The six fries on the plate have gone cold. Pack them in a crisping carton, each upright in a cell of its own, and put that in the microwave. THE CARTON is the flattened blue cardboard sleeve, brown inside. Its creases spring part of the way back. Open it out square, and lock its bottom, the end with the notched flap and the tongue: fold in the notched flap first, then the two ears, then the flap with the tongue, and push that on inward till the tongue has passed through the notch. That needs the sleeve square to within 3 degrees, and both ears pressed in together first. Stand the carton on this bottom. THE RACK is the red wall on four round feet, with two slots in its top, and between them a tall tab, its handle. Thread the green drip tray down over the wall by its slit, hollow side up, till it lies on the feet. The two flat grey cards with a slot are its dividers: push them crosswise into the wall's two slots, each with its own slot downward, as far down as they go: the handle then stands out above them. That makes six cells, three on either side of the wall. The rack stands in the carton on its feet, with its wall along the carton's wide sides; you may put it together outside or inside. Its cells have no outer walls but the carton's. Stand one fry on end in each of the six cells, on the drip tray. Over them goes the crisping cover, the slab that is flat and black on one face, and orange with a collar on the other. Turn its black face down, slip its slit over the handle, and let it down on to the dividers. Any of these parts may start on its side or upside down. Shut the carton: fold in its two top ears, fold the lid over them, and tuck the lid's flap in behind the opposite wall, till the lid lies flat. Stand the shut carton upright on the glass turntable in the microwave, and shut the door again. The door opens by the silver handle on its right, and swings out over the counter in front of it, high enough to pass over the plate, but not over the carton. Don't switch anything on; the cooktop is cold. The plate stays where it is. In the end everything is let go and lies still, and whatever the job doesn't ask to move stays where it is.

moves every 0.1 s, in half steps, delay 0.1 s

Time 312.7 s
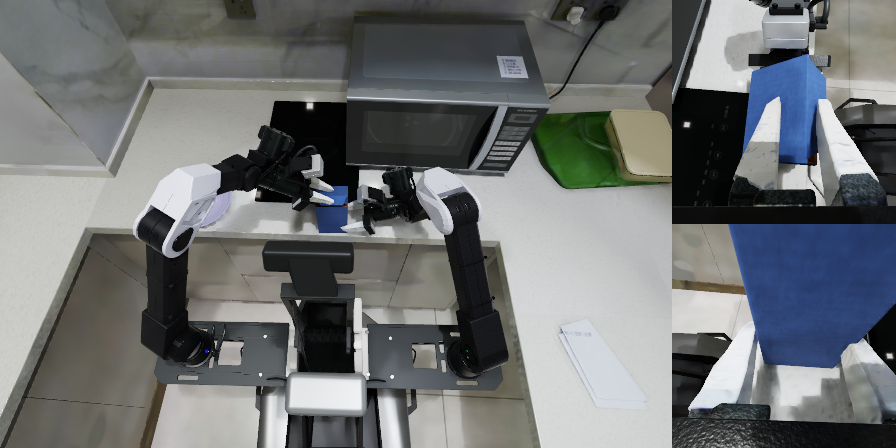C560 R500715377406535501501500600061 L493682373582557504500506400027

L498504504521498499493
L498504504521498499493
L498502504512500500500
hold
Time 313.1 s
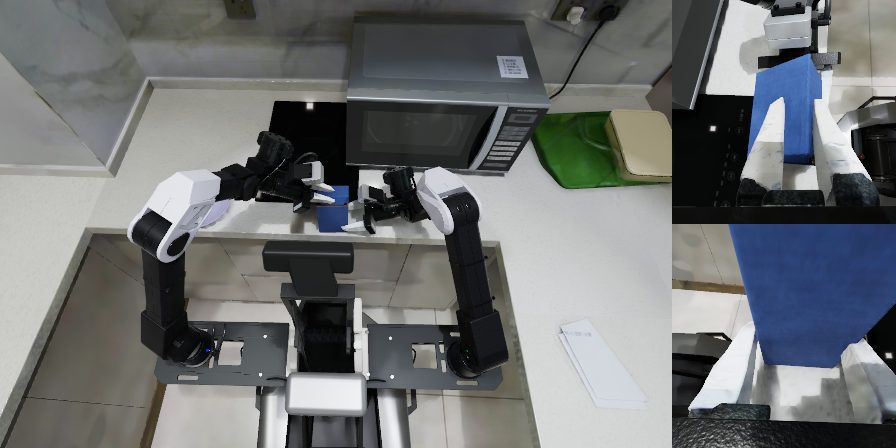C560 R500715378406535501501500600061 L494683373582556511500519402021

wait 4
L499502503
L499502505503498501500
L499502505503498501495
L500502507503500501495
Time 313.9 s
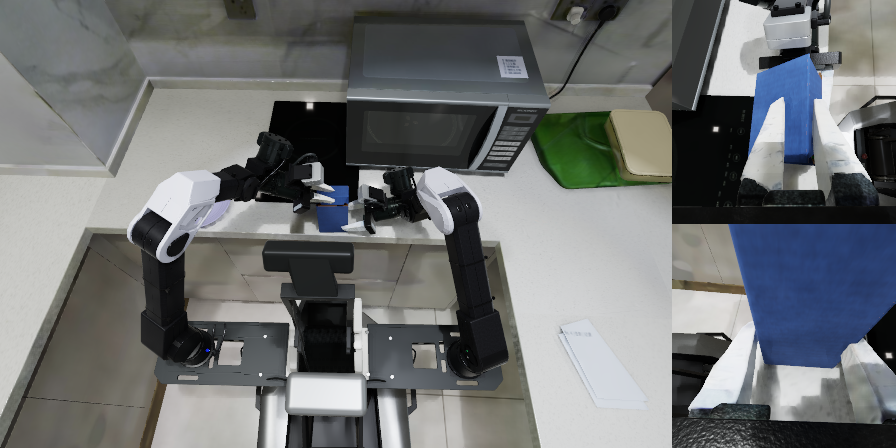C560 R500715378406535501501500600061 L494683373582556512500520402020

L499502505
L499502503
hold
L499504503
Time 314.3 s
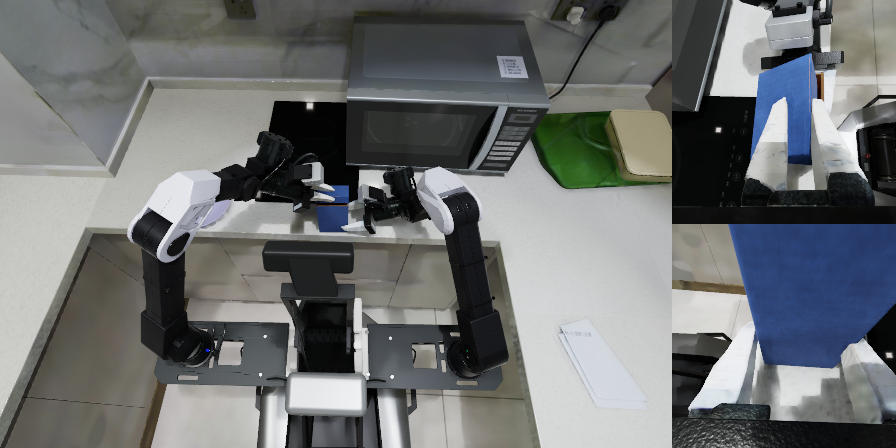C560 R500715378406535501501500600061 L494683374582556512499521402018

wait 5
L498504501
L498506501503498501500
L498506501
L499508498503498501500
L499508498504498502500
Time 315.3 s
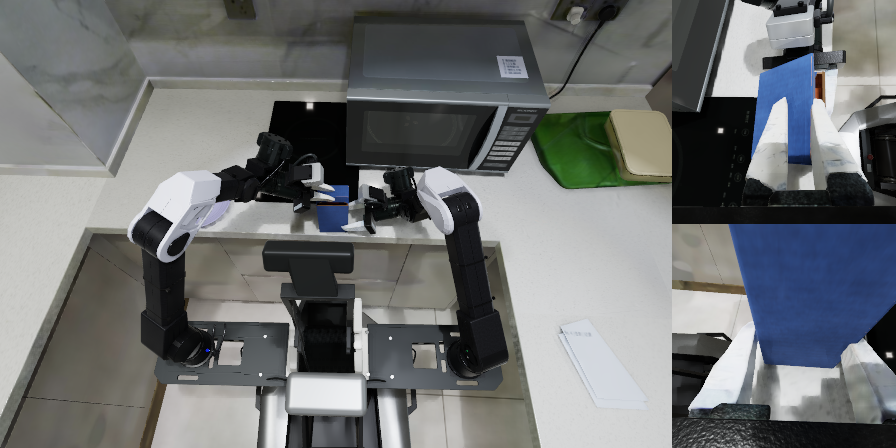C560 R500715378406535501501500600061 L494683374582555512500523403017

L499508498
L499510498504500502500
L499512498
L499510498
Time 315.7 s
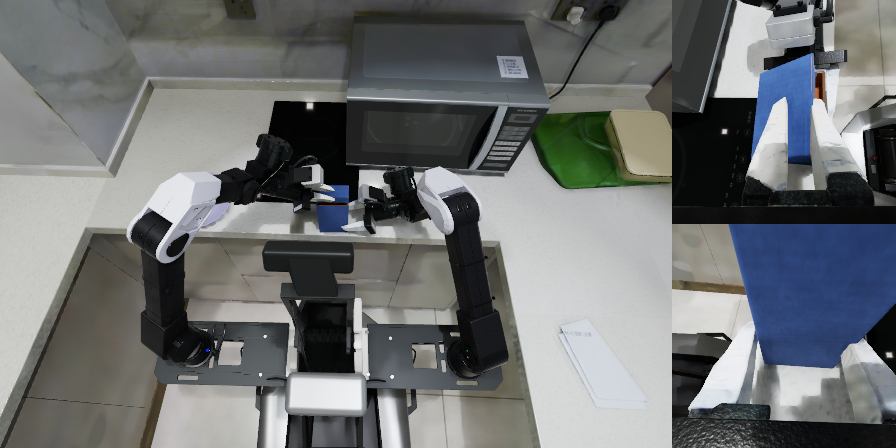C560 R500715378406535501501500600061 L494683374583554514500525403017

L499510498
L499510498
L499510498
L499508498
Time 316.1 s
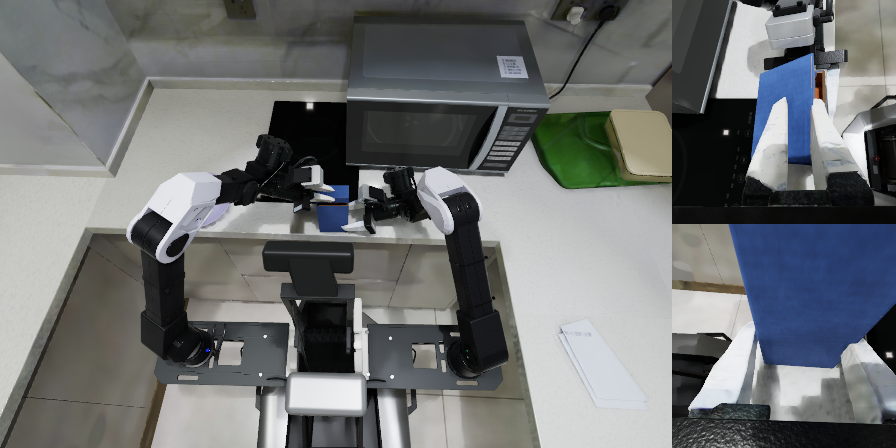C560 R501715378406535501501500600061 L494683374583554514500526403017

L499508498
L499508498
L499508498
L499508498
L499508498
L499508498
L499508498
L499508498
L499508498
L499508498
L499510498495498503500
L498510497489498502500
L498510497490498503500
L498510497494500501500
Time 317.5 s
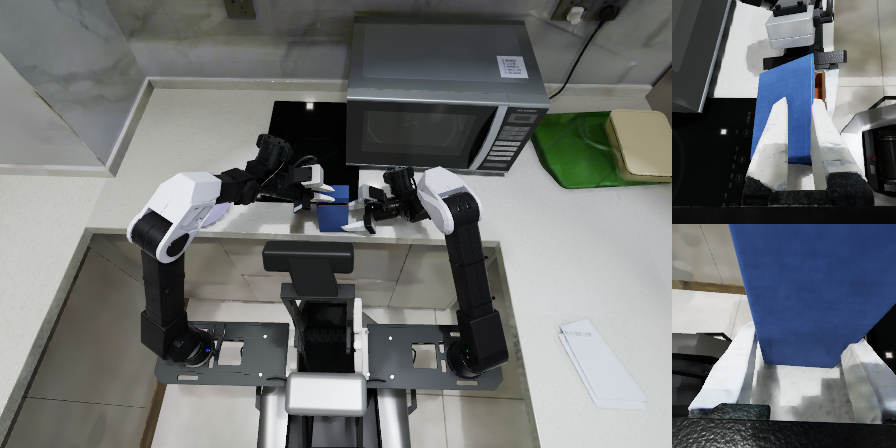C560 R501715378406535501501500600061 L494683374583555513500524403017

L498512497
L498514497495500503500
L498514497495498503500
L498516497494498501500
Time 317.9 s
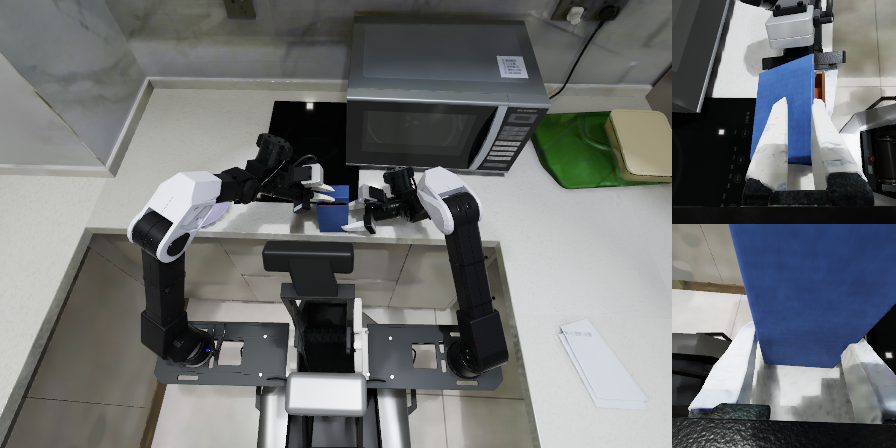C560 R501715378406535501501500600061 L494683374583555513500523403017

L498516497495500503500
L500516496495500503500
L500516496495500503500
L498516497
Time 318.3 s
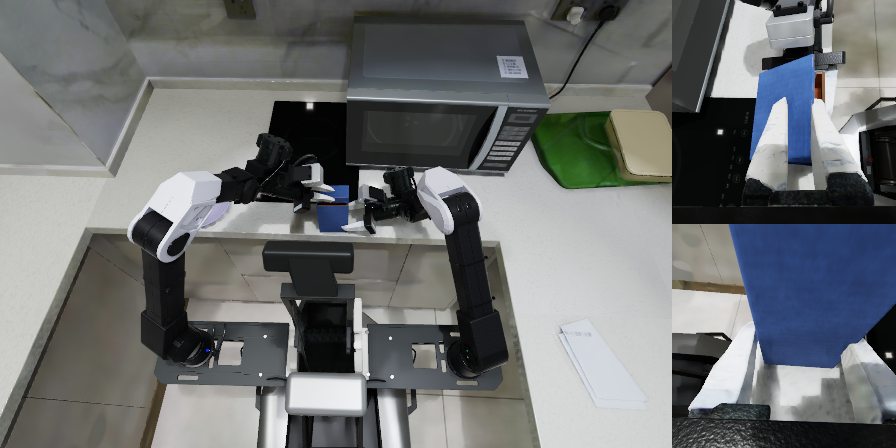C560 R501715378406535501501500600061 L494683374583554513500522403017

L498516497
L500516496
L498516497495500503500
L498516497
L500516496495498503500
L500516496
L498516497
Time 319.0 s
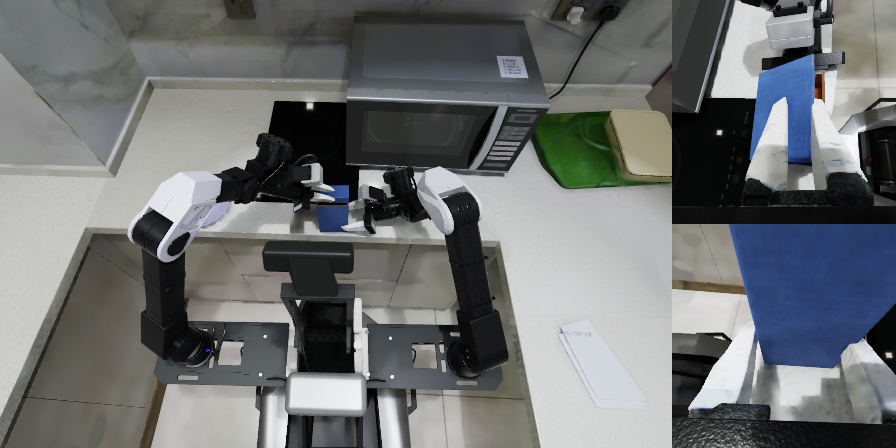C560 R501715378406535501501500600061 L494683374583554512500522402017

L500516496
L500516496
L498516497
L498516497
L498512497
L498510497498500504500
L498506497500500504500
L499504498
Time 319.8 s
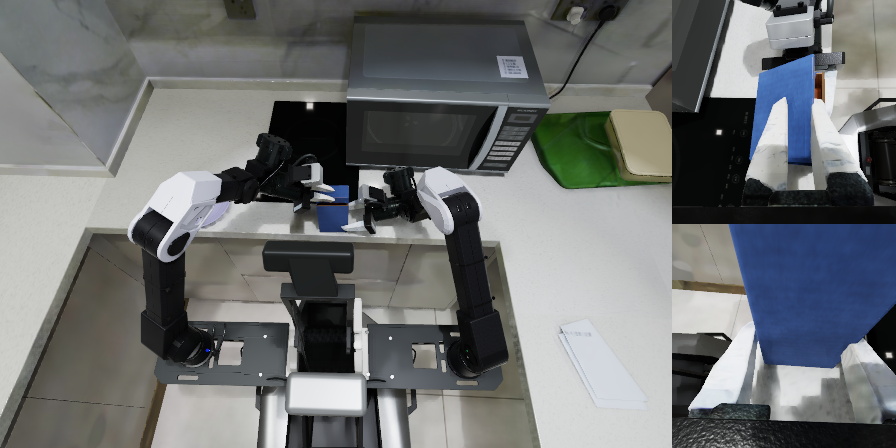C560 R500715378406535501501500600061 L494683374583554512500522402017

L499502498
L499498498502498503500
L499496498501498502500
L499494498498500501500
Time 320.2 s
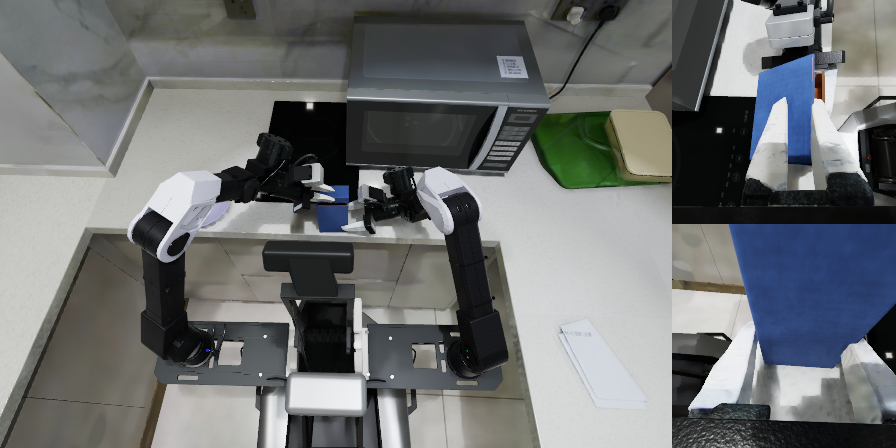C560 R500715378406535501501500600061 L494683374582555512500522402017

L499496498
L501496497
hold
hold
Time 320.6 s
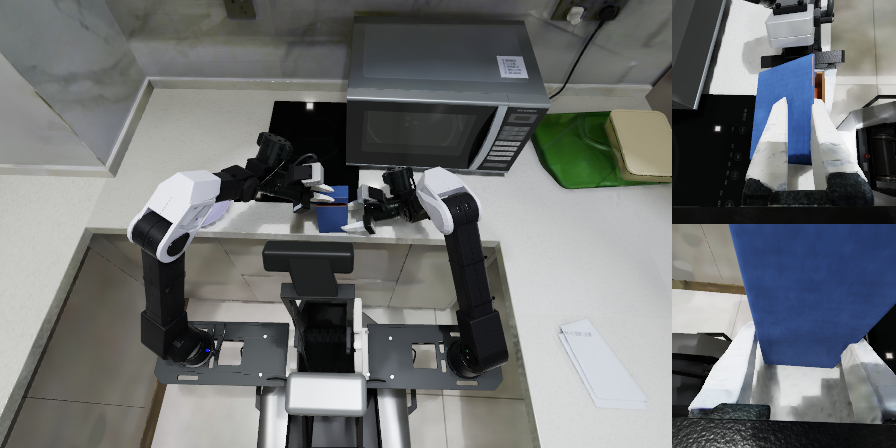C560 R500715377406535501501500600061 L494683374582556512500521402017

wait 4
L501498497497500499505
L501498497493500500505
L501498497
R503502505 L501498497
R502502503
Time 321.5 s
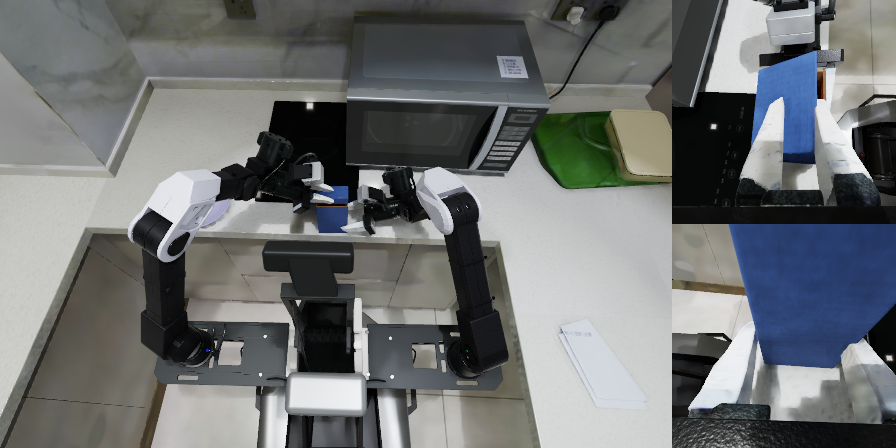C560 R500715377406534500500500600061 L493683374581557511500519402022

R502502503
R502502503 L502496499
R502502503 L503496498
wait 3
L502498496
L501500495496500500500
L500498496
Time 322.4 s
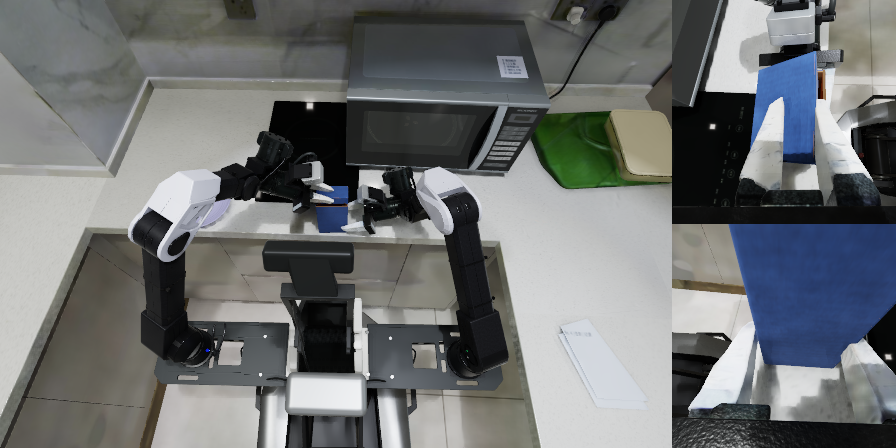C560 R500715377406534500500499600061 L493683374582557511501518402022

hold
hold
hold
hold
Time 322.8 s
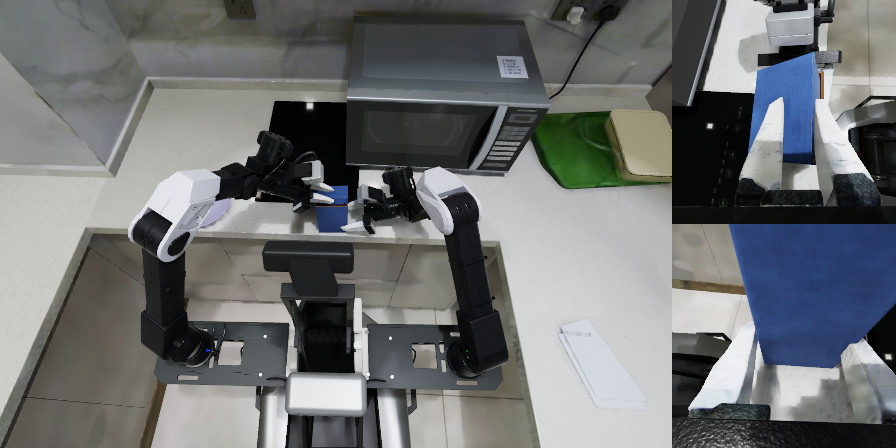C560 R500715377406534501500499600061 L493683373582557510501517401022

hold
hold
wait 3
L500504500502500499500
L502506499
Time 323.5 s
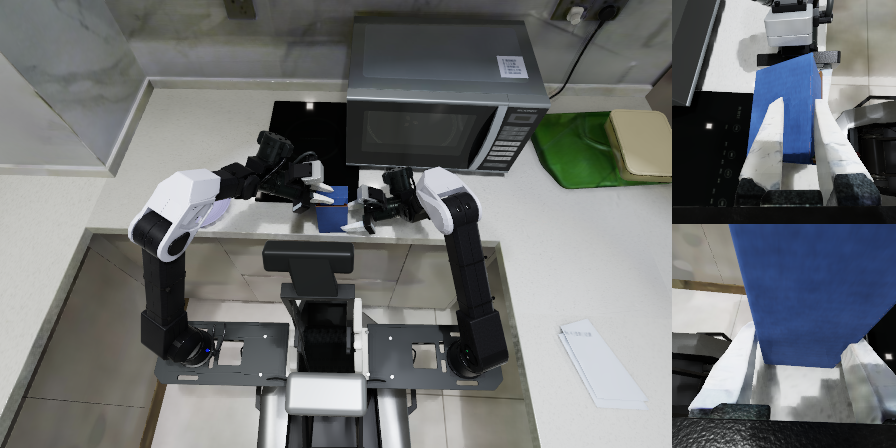C560 R500715377406534501500500600061 L493683373582557510501516401022

L500506500504500500500
L500506500
L501508497
L501508497503500501500
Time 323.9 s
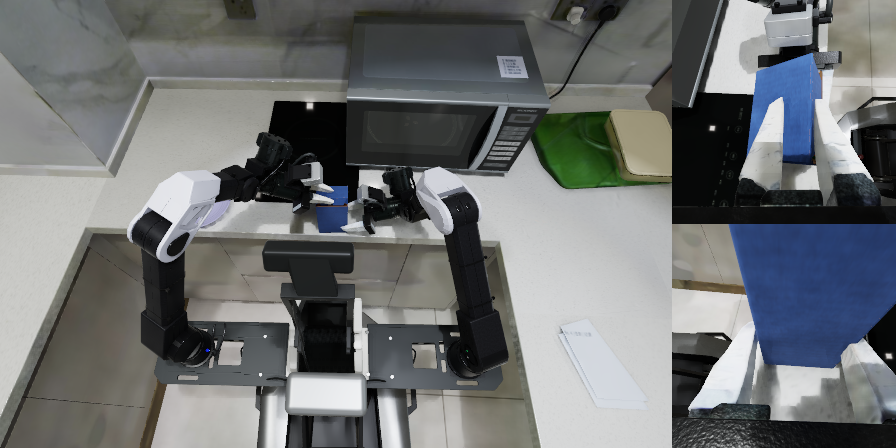C560 R500715377406535501501500600061 L493683373582556511501518402022

L501510497
L501512497
L501510497
L502508499
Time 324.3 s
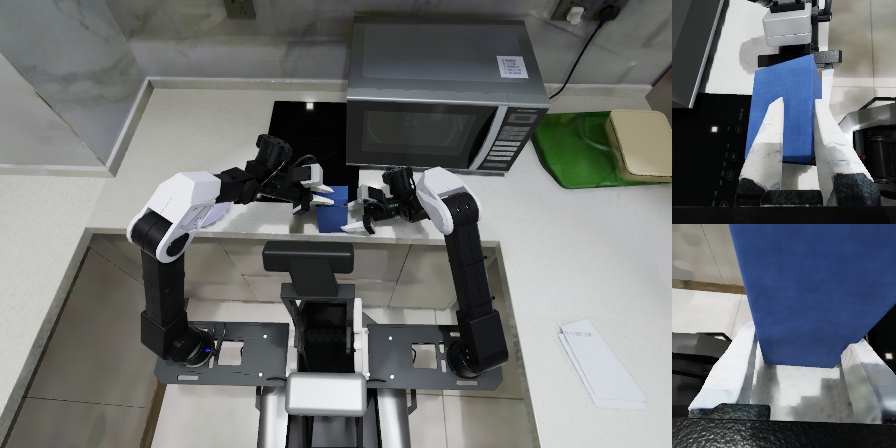C560 R500715377406535501501500600061 L493684373583555512501519402022

L500508500
L502508499
L502508499
L499508498
L499506498
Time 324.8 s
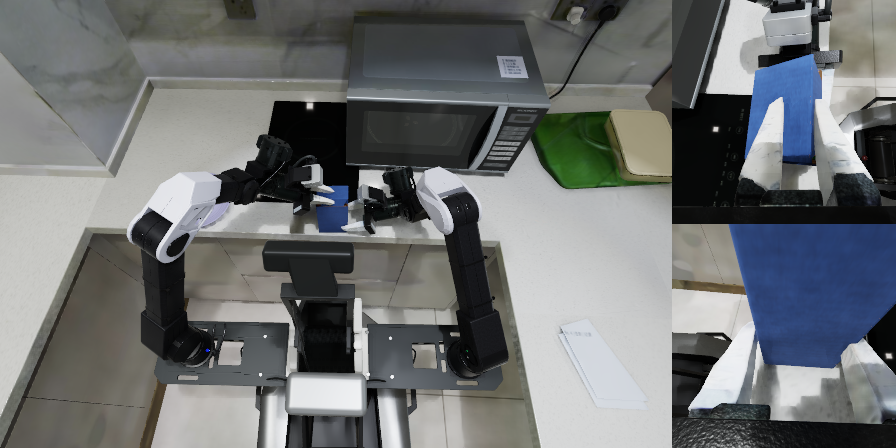C560 R500715378406535501501500600061 L493684373582555512501520402022

L499506498
L499506498
L499506498
L499506498
L499506498
L499506498
L499504498
L499504498
L499504498
L499504498
L500504500
hold
L500504500503500501500
L499504503505500501500
L499504503
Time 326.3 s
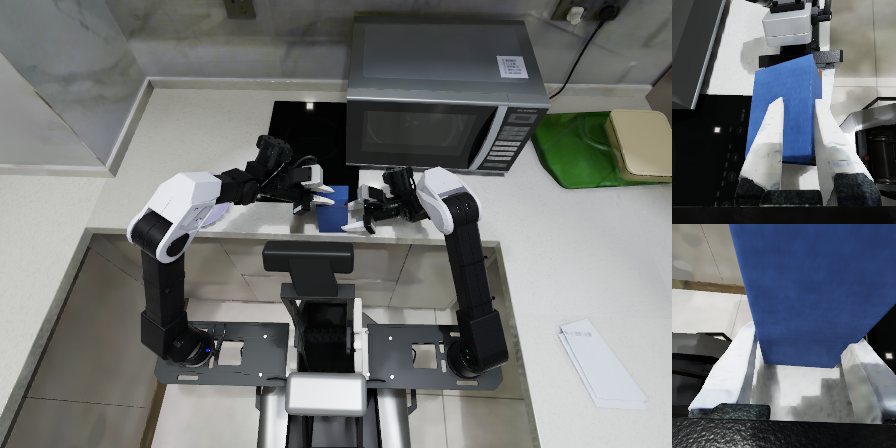C560 R500715378406535501501500600061 L494684373583555513501521402023

L499504503
L499504503
L499504503
L499506503
L498506501
L498508501
L498510501
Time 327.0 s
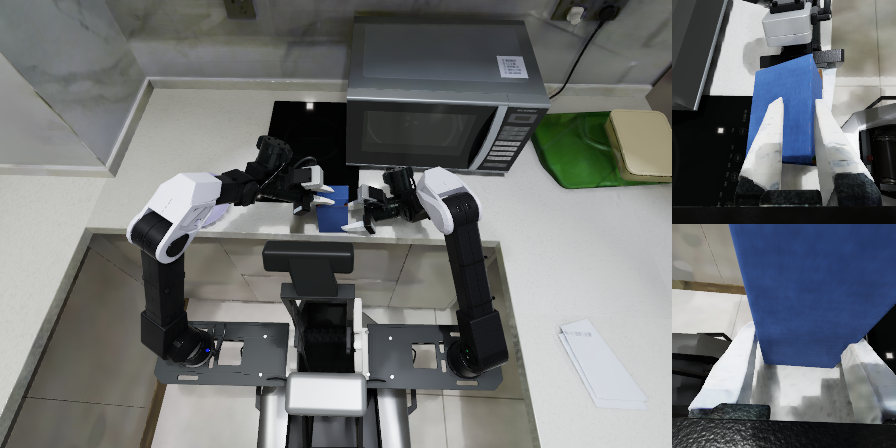C560 R500715378406535501501500600061 L494684373583555513500523403023

L498510501
L498508501
L498508501
L498508501
L498510501
L498508501
L498508501
L498508501
L498508501
L498508501
L498508501
L498508501
L498508501
L498508501
L498508501
L498506501
L498504501
L498502501
L498500501
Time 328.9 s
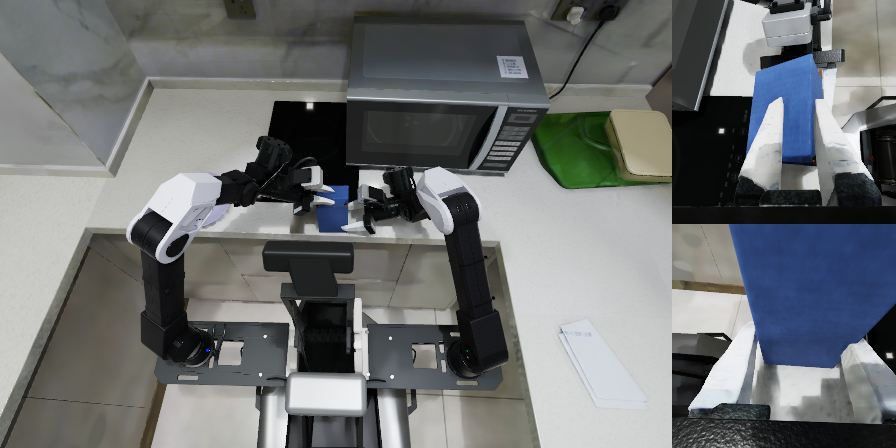C560 R500715378406535501501500600061 L494684373583555513500523403023

L498498501
L498496501
hold
hold
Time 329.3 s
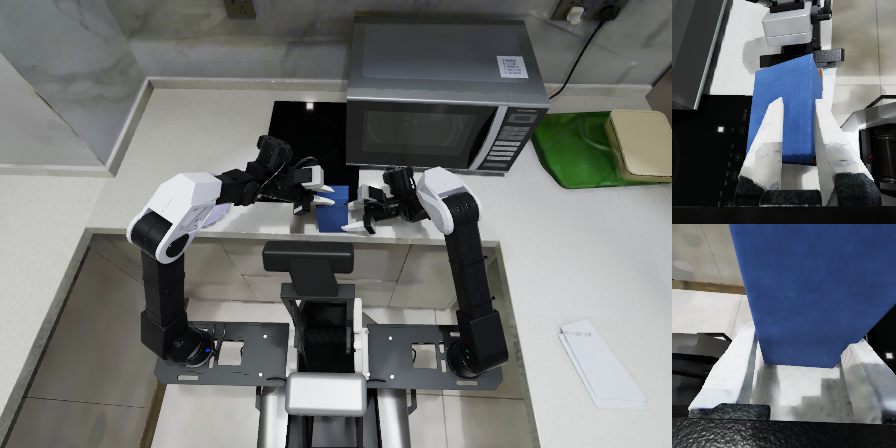C560 R500715378406535501501500600061 L494684373582555513500523403023

hold
hold
hold
hold
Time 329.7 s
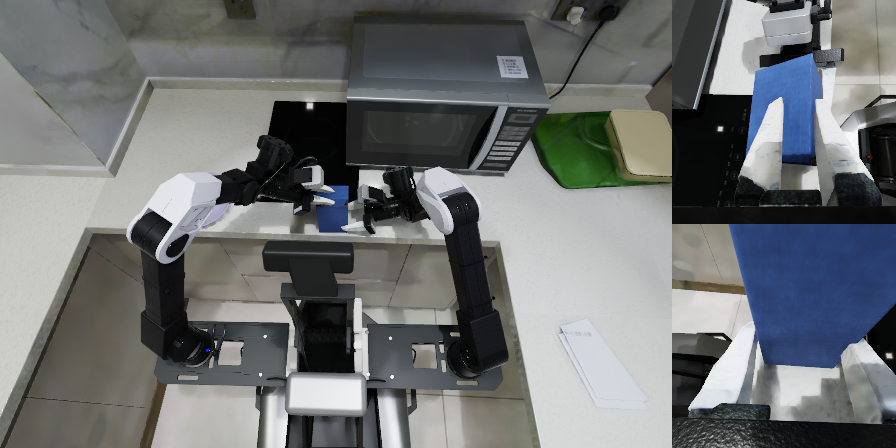C560 R500715378406535501501500600061 L494684373582556513500522403023

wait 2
L499496503502500499495
L499496503502500499495
L501496502502500499495
L501496502502500499506
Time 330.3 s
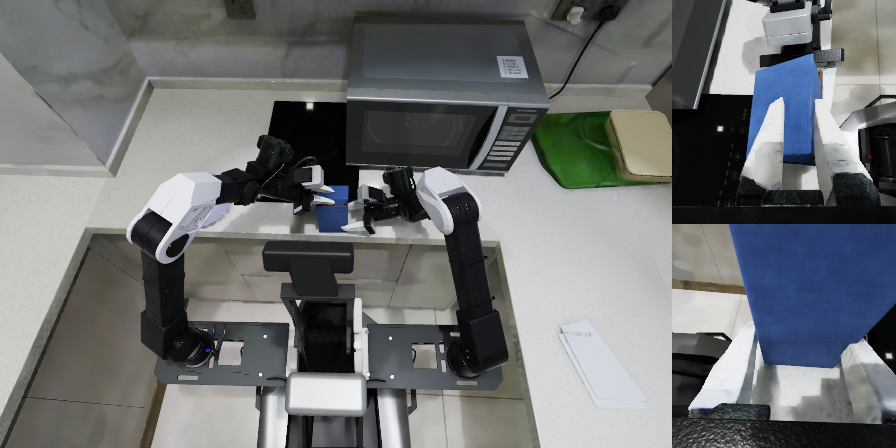C560 R500715378406535501501500600061 L494684373582556513500522403022

hold
hold
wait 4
L501500502
L499502503
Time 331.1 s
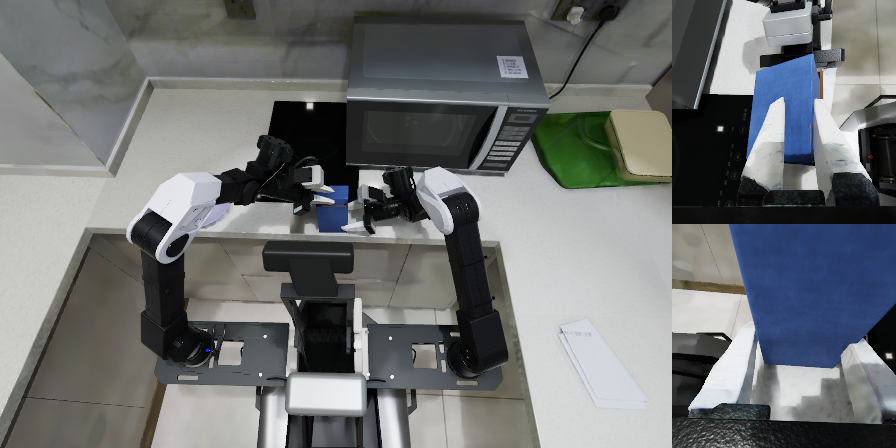C560 R500715378406535501501500600061 L494684373582556513500522403021

L499504503
L499504503
L501506502
L499508503
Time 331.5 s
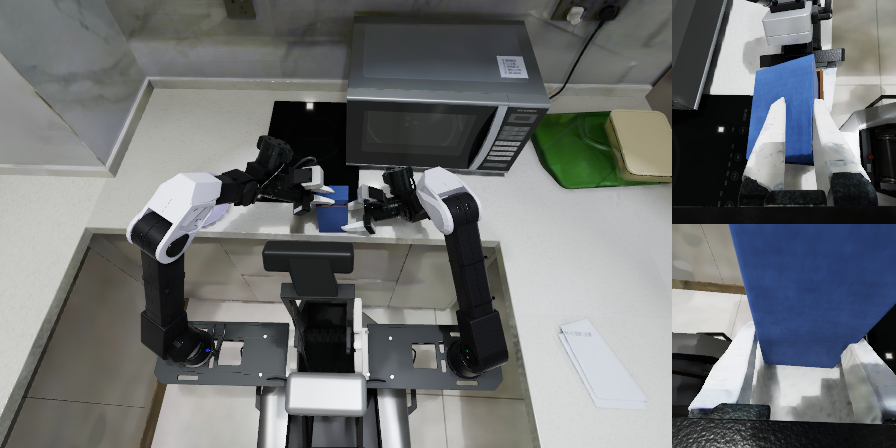C560 R500715378406535501501500600061 L494684373582555513500523403020

L499510503
L499510503
L499508503
L500504504
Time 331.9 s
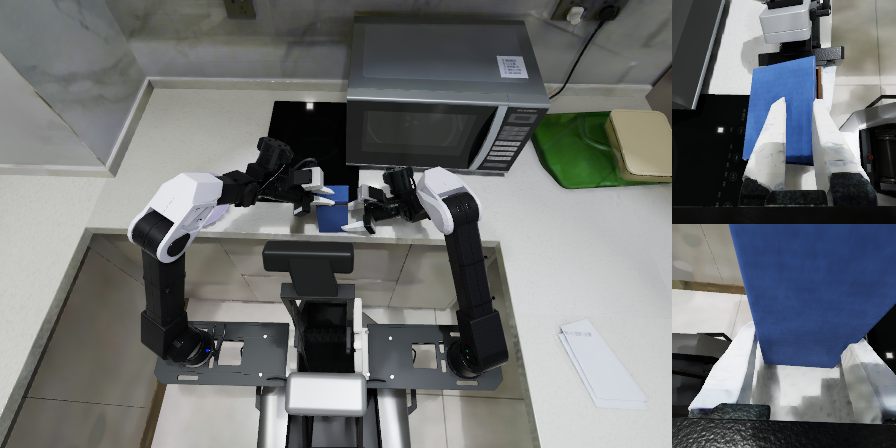C560 R500715378406535501501500600061 L494685373582555513500523403019

L500502504
L500502504
hold
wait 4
L500498500484500500514
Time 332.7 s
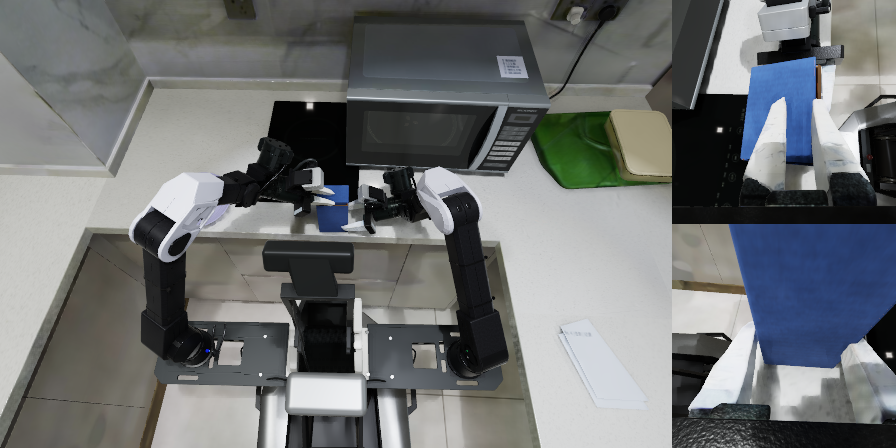C560 R500715378406535501501500600061 L494686373582555513500522403019

L498498497468500501500
L500494493471500499505
L502490492482500497500
L503492486489502497504
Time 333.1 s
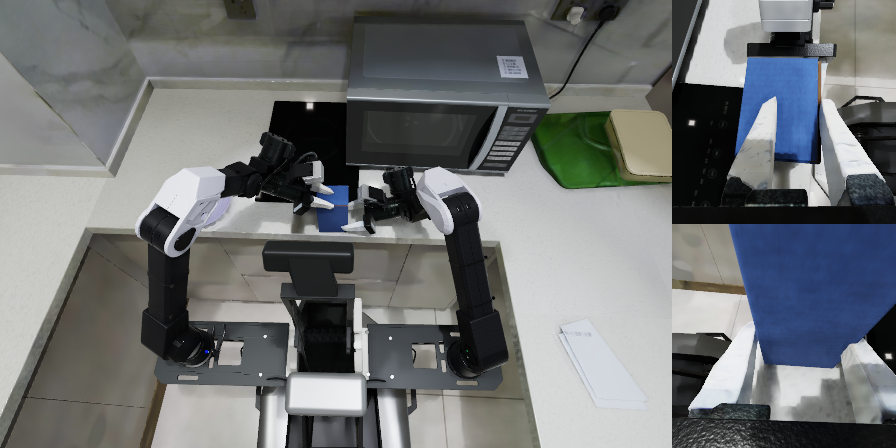C560 R500715378406534501501500600061 L493687373581558505501507400031

L502494485491502496500
L503496486489502497500
L503500489487502498500
L501502490485504498500
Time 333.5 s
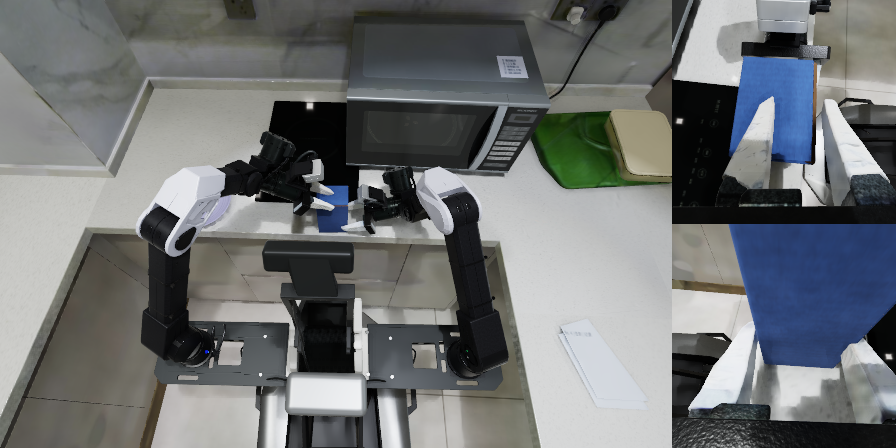C560 R500715378406534501500500600061 L493687372582558502502501400035

L501504490485504498500
L502504492490502499500
L502504492494500501500
L502504492
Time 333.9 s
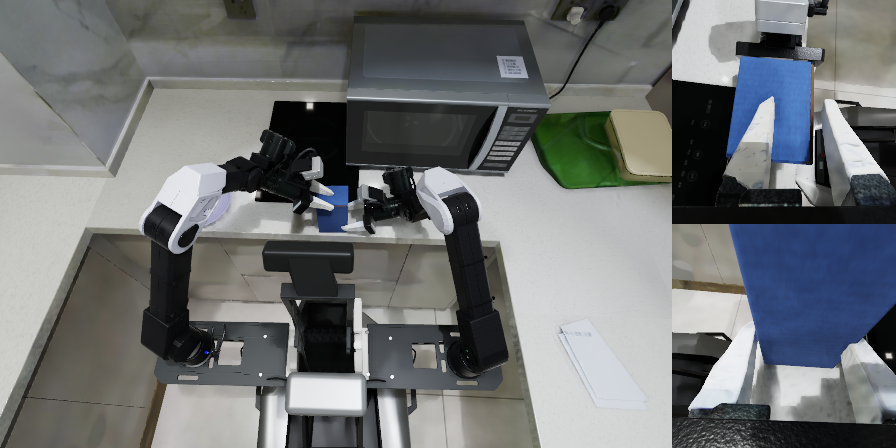C560 R500715378406535501501500600061 L493686372582557498501495400035

L500504493
L502504492
L502504492
L500504493
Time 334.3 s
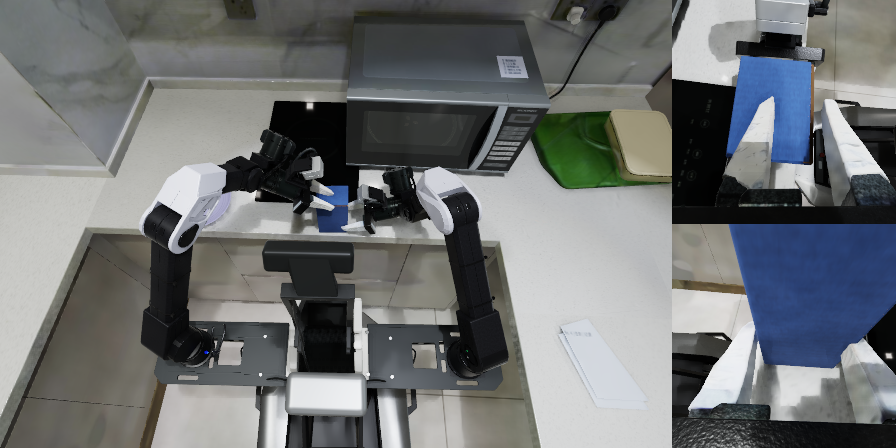C560 R500715378406535501501500600061 L493686372582557498501495400035

L500504493
L500504493
L500504493
L500502493
L501502495
L500502496
hold
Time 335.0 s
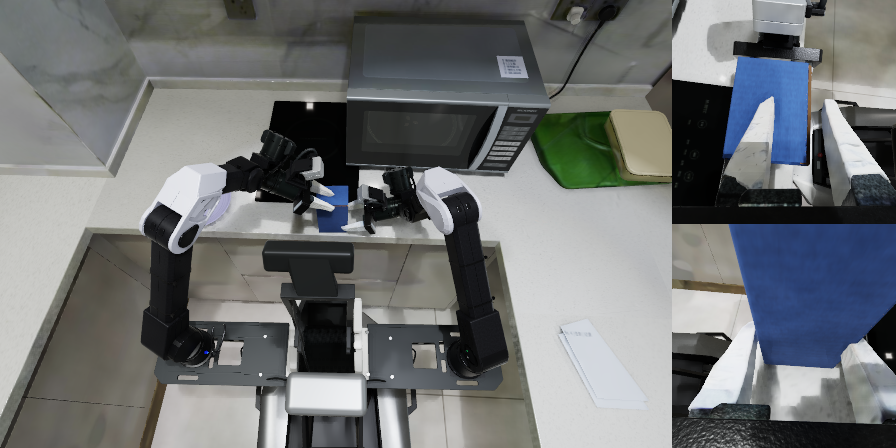C560 R500715378406535501501500600061 L494686372582557497501494400035

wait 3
L499504498
L500506500
L500508500
L500508500
L498508501
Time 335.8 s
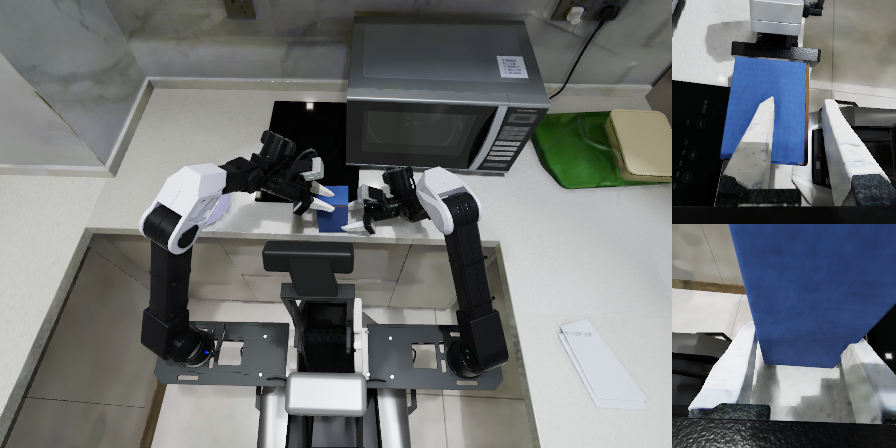C560 R500715378406535501501500600061 L494686371582557497500494400036

L498508501
L500508500
L498508501
L498508501
L498508501
L500508500
L498508501
L498508501
L498508501
L498508501
L498508501
L498508501
L498508501
L498508501
L500494500
L498480501
L474462511503500501511
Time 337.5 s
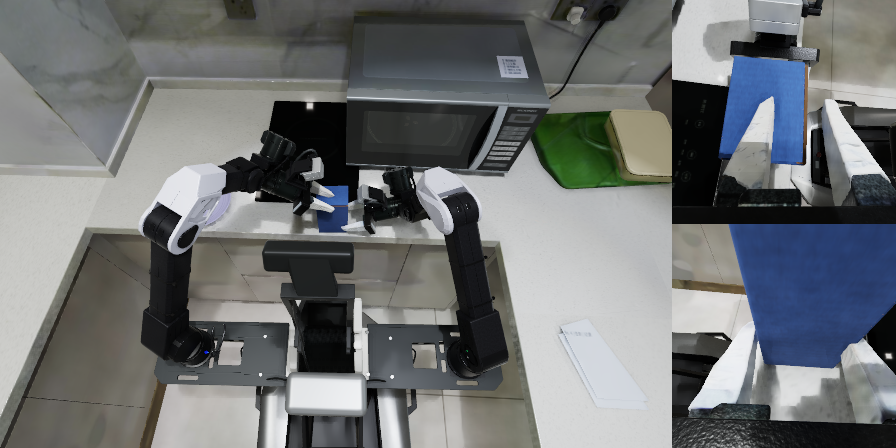C560 R500715378406535501501500600061 L493686370582557496500493400036

L451442523511500498511
L427426541518496494519
L419416548523496491515
R502504499 L451428539523496491507
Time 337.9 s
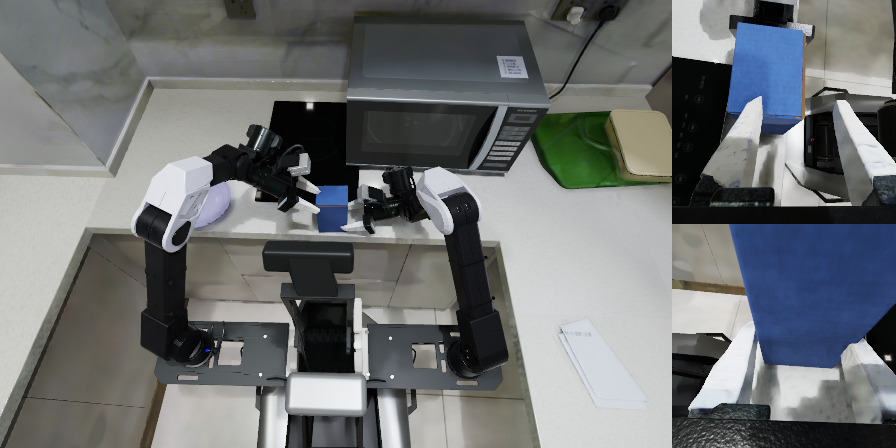C560 R500715377406534500500499600061 L485684371579561493500489401053

R502504499 L483452526518498491500
R502504499 L500466516515502494500
R502504499 L500468516513500495500
R502504499 L501468518515500494500
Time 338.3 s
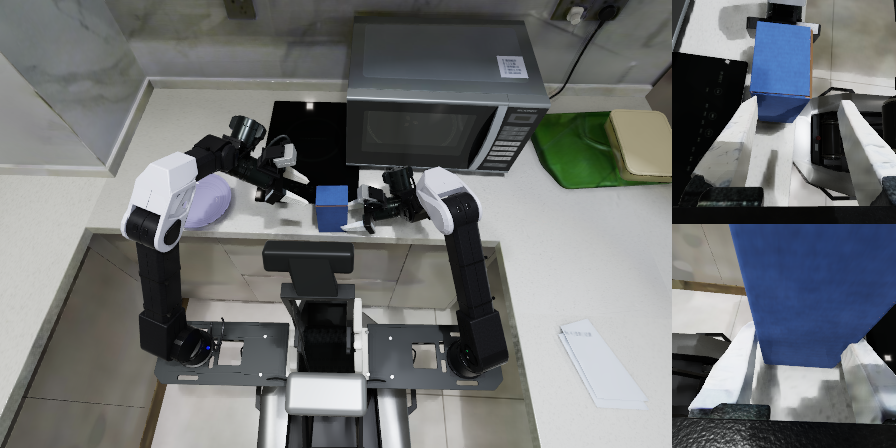C560 R500715377406534500500499600061 L478678373580560496501493400060

L503472517515500494500
L501478513511500496500
L500486507505500497500
L500490504
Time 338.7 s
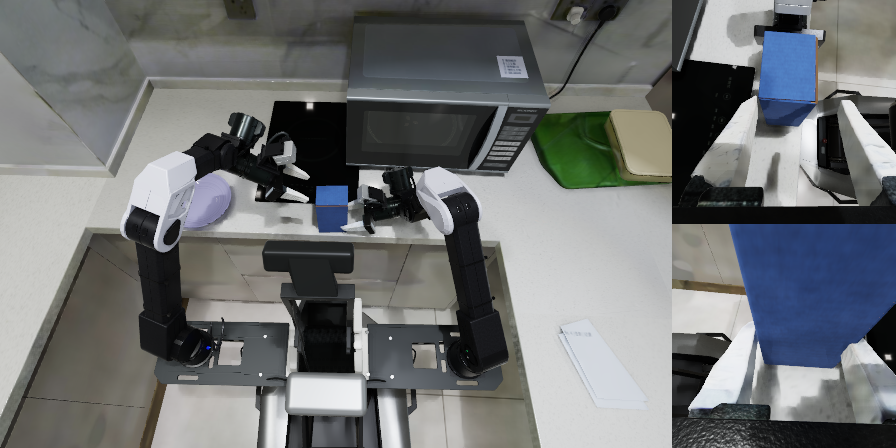C560 R500715377406534501500499600061 L479677375581558499500497400060

L499496503
hold
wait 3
R500490500 L475496497501484502500
R500482500 L448496491499468503500
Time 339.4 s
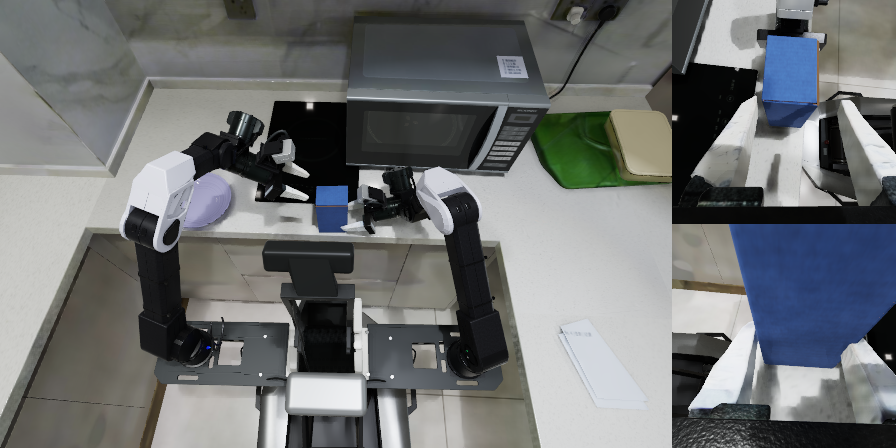C560 R500715377406534500500500600061 L478675376582558501502498400060

R504452500 L434494483497460502500
R510428501503504501490 L434496483497460502500
R538436505507514503490 L442500485498468504500
R564460502507522503490 L451500488497472502500
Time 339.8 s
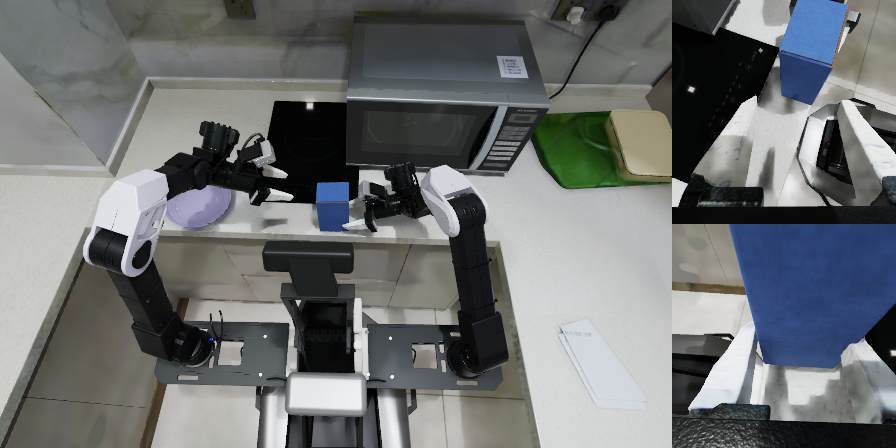C560 R502709376406535502502501600061 L467674374578559521528498404060

R580484494503526501490 L456502489497474502500
R552490497502516499490 L472504491498484501500
R549488501503516501490 L473502493498484501500
R562490503503522501490 L465502493497478502500
